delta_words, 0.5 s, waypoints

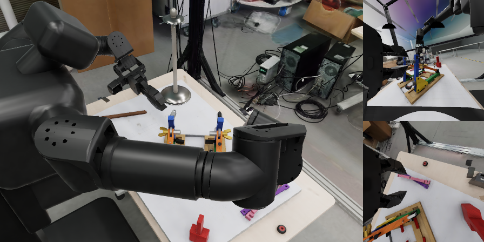R 256 878 606, 23 95 23, -85 8 52, 63. L -72 792 907, 68 16 -71, 4 97 25, 32. Camera 977, 0 70 72, 100 0 0

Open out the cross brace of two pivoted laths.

R right 33 down 15 near 3 cw 13 tipleft 6 open 1 L right 0 tipaway 0 open 1
